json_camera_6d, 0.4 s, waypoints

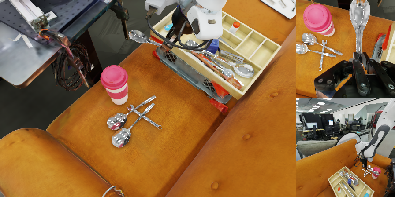R 55 -170 607, -34 27 90, 46 -79 41, 14. Camera 730, -1 -46 -89
{"arm": {"position": [0.055, -0.170, 0.607], "rotation": [-0.820, -0.555, -0.144, 0.460, -0.787, 0.411], "gripper": 0.014}}

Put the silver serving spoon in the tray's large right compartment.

{"arm": {"position": [0.076, -0.188, 0.602], "rotation": [-0.799, -0.584, -0.143, 0.493, -0.773, 0.399], "gripper": 0.000}}
